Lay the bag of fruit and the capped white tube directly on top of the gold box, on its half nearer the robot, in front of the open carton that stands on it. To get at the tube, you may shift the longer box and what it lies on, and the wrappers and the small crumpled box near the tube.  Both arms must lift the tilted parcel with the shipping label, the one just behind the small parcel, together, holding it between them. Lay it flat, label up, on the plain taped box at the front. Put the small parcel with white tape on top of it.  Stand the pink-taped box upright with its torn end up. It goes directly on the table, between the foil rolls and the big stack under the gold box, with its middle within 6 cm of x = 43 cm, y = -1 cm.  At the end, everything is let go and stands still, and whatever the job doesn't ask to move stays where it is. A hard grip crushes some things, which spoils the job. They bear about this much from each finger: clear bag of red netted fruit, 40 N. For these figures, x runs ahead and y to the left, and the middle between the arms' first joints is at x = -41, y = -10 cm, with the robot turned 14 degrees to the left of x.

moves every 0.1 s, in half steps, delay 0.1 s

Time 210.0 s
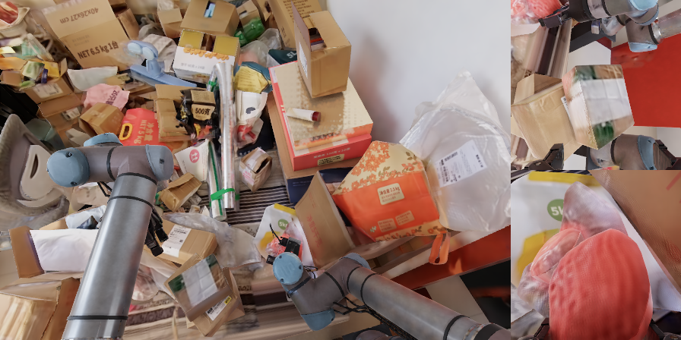C555 R522737310510597524593500463083 L433663303539565435521425437088

R476298527510530494490
R484286546510530494490
R489280559510528494490
R500280576510526494490
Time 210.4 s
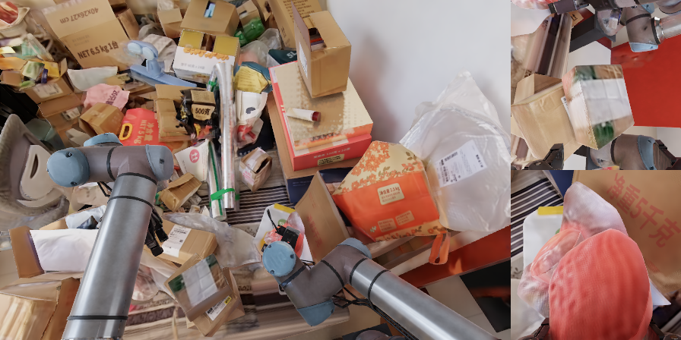C555 R518712314515595526587499451083 L433663303539565435521425437088

R508282586510526494490
R519294594508524493490
R526306600507522495490
R535318606507520495490
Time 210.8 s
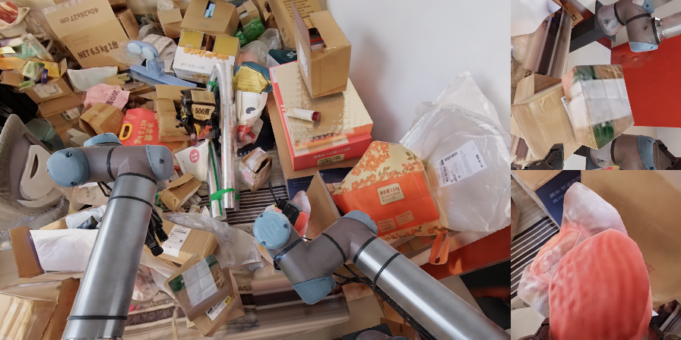C555 R519689323520594527583499444083 L433663303539565435521425437088

R539326613507520495490
R551332624507520495490
R559334633507520495490
R569342646505520495490
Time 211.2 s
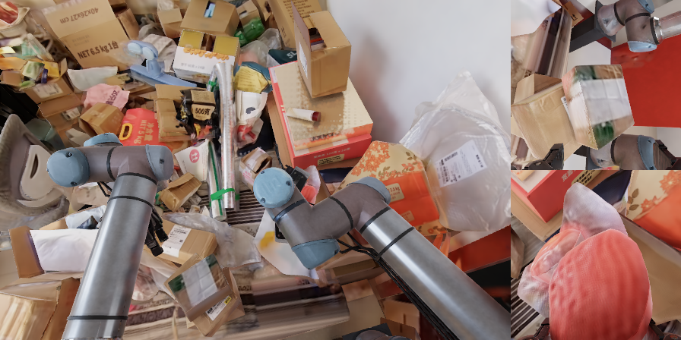C555 R523668337524593528578499437083 L433663303539565435521425437088

R577348654505518495490
R587362664505518495490
R594374670505518495490
R603392678505518495490
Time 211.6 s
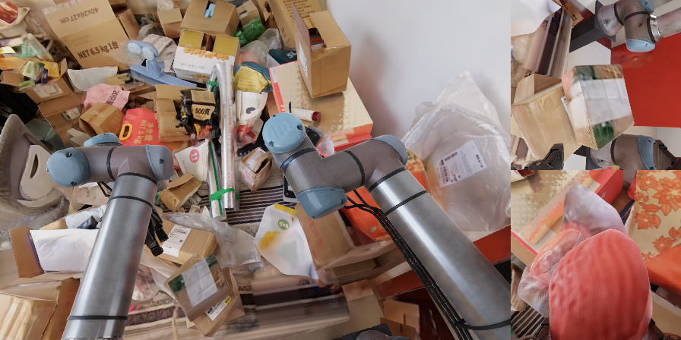C555 R531650355527592528573499431083 L433663303539565435521425437088

R610408681505518495490
R617430687507516495490
R623446690507516495490
R625472691508516493490
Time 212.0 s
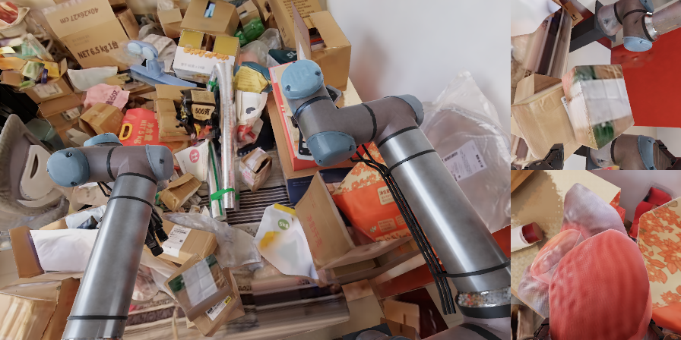C555 R546638380532591528567500426083 L433663303539565435521425437088

R627492691506516493490
R618520675506514493490
R609540659506514493490
R585550619505512495490
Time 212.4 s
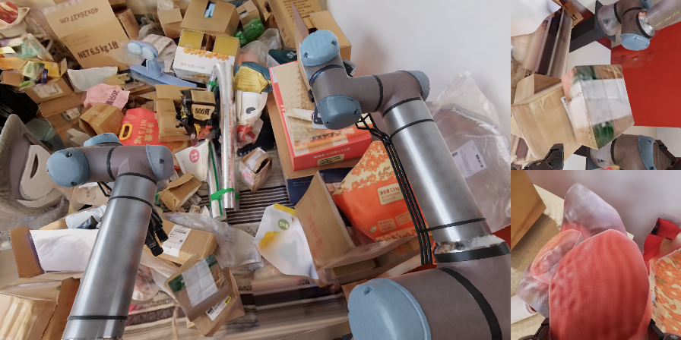C555 R560638402536589528562500422083 L433663303539565435521425437088

R564554583503510495490
R540542550503506497490
R525528528
R514516513
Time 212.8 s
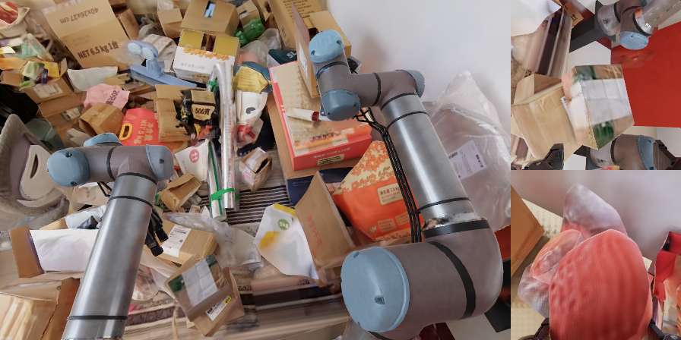C555 R567644412538588528559500419083 L433663303539565435521425437088

R507508506
R503504503
hold
hold
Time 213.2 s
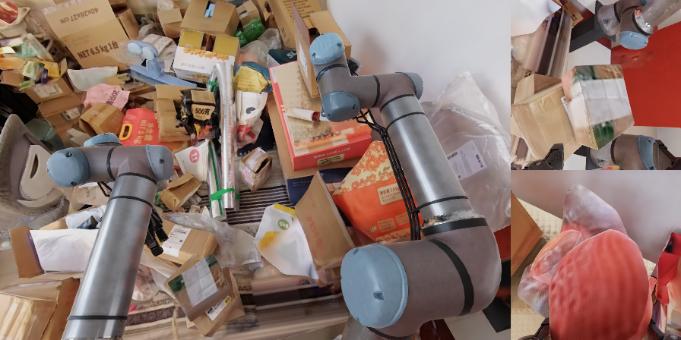C555 R568645413539588528559500419083 L433663303539565435521425437088

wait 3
R498500500
R498502498
R498504498
R500506498
R500506500
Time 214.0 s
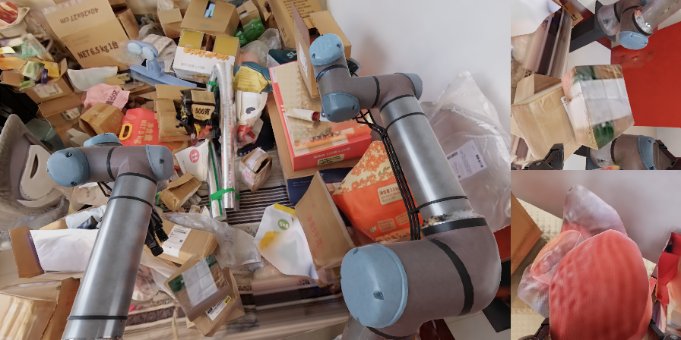C555 R568645413539588528559499419083 L433663303539565435521425437088

R500506500
R500504500
R500504498
R500504498
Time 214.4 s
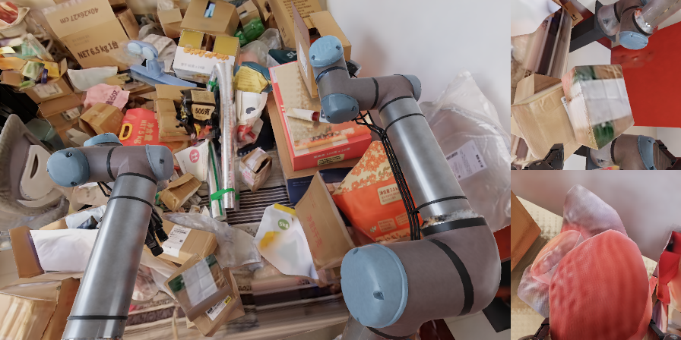C555 R568647413539588527559499419083 L433663303539565435521425437088

R500504498
R500504498
R500504498
R500504498
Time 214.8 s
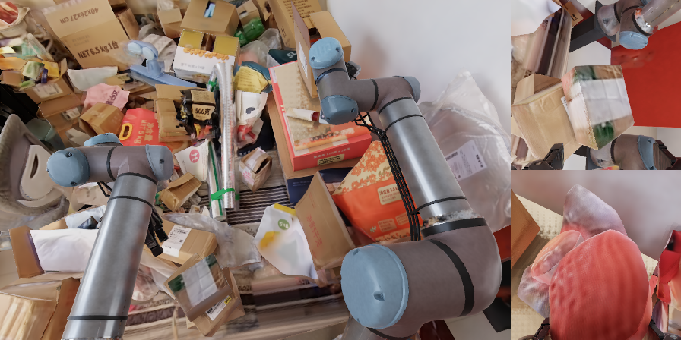C555 R568648412539588528559499419083 L433663303539565435521425437088

R502504498
R502504500
R502504500
R502504500
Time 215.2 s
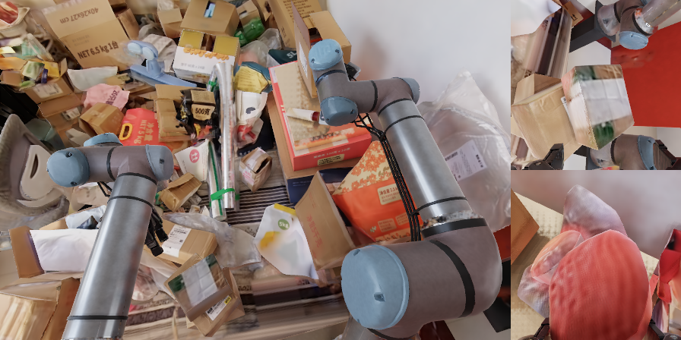C555 R568648412539588528559499419083 L433663303539565435521425437088

R502506498
R500506498
R500506498
R500506498
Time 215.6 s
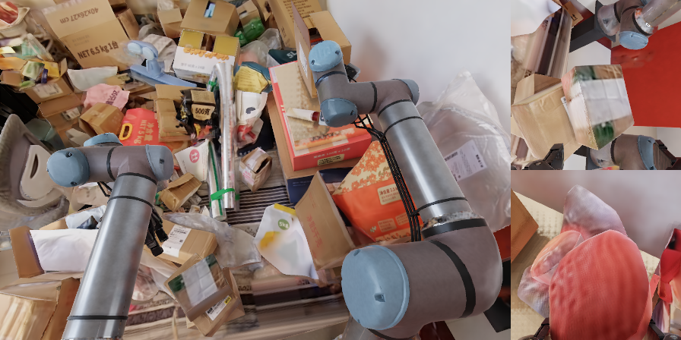C555 R568649412539588528559500419083 L433663303539565435521425437088

R502508498
R502508498
R500500500
R500500500
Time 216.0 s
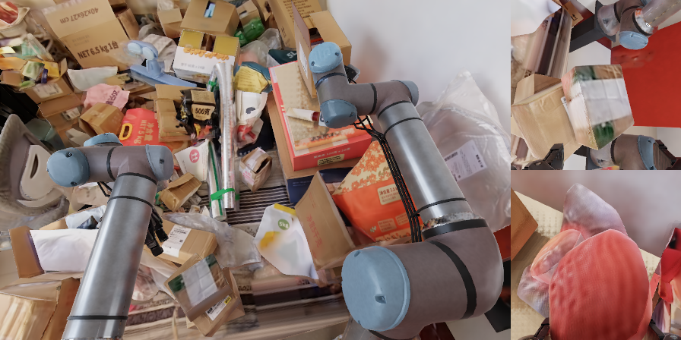C555 R568650412539588528559500419083 L433663303539565435521425437088

R498498500
R497498497
R496498499
hold
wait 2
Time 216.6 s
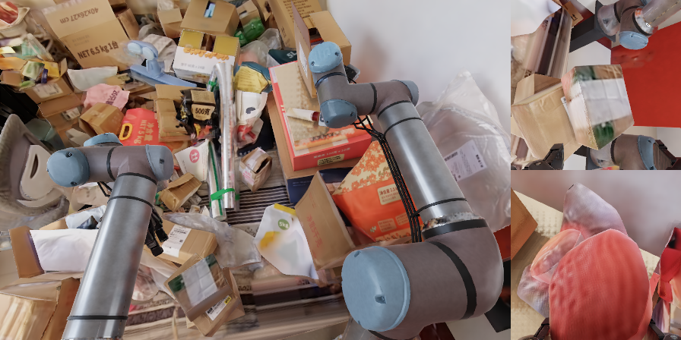C555 R568649412539588528559500419083 L433663303539565435521425437088

R500500500500500500514
R500500500500500500505
R500500500500500500505
R500500500500500500505
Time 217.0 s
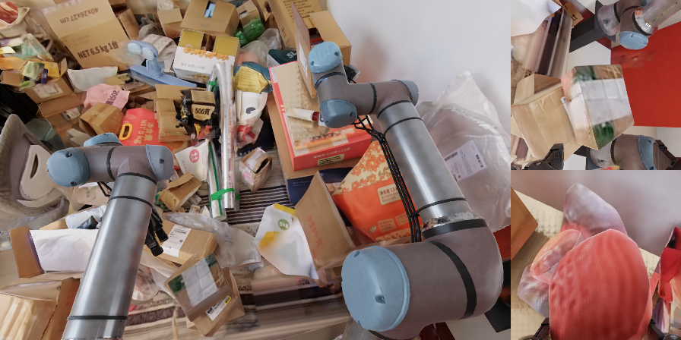C555 R568649412539588528559500419083 L433663303539565435521425437088

R500500500500500500505
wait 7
R491500494
R482500488
R469494481
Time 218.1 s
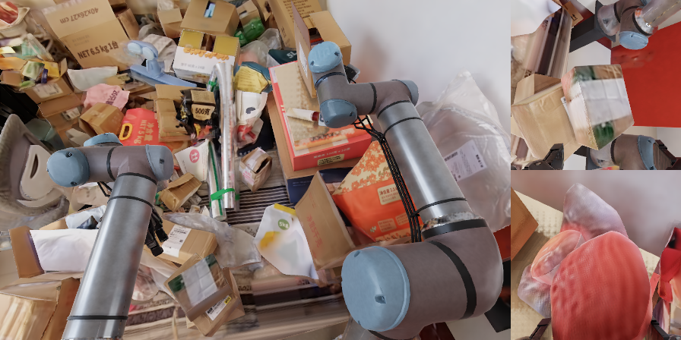C555 R568649412539588528559500419088 L433663303539565435521425437088

R459486473
R451452471
R443424469
R441398471
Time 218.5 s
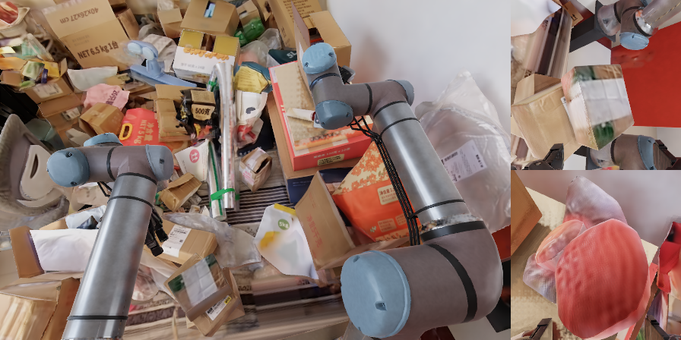C555 R563648410539588527559499419088 L433663303539565435521425437088

R439384470
R446398476
R455414480
R470442485
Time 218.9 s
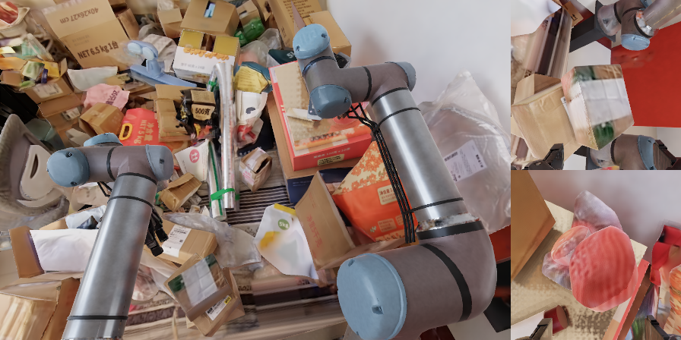C555 R555634406539588528559500419088 L433663303539565435521425437088

R482464490
R491480494
R497490497
R498496500
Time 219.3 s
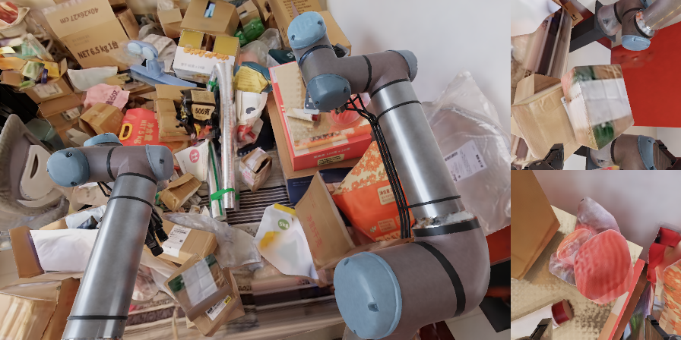C555 R553630405539588528559500419088 L433663303539565435521425437088

hold
hold
hold
hold
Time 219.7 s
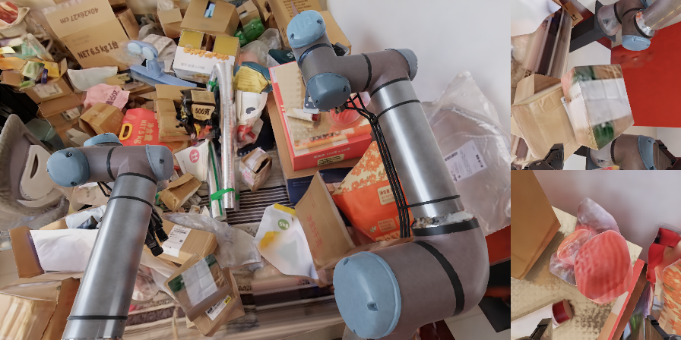C555 R553630405539588528559500419088 L433663303539565435521425437088

hold
hold
hold
hold
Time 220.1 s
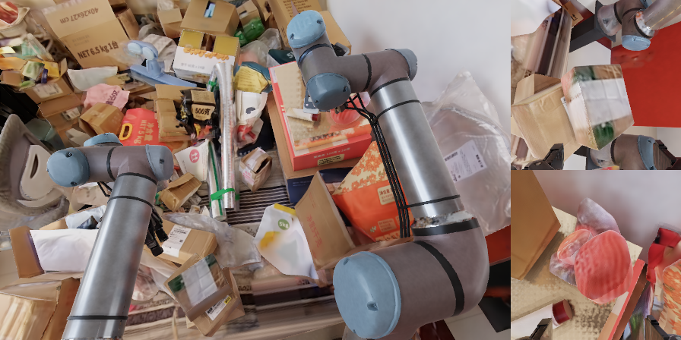C555 R553630405539588528559500419088 L433663303539565435521425437088

hold
hold
hold
hold
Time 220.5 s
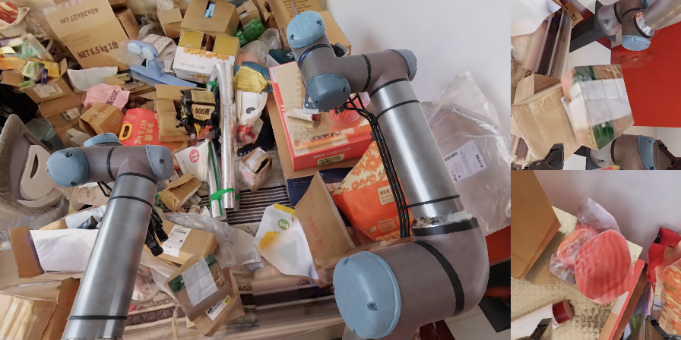C555 R553630405539588528559500419088 L433663303539565435521425437088

hold
hold
hold
hold
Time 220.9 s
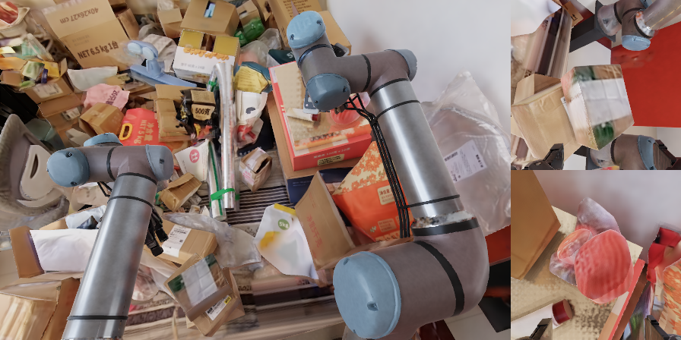C555 R553630405539588528559500419088 L433663303539565435521425437088

done
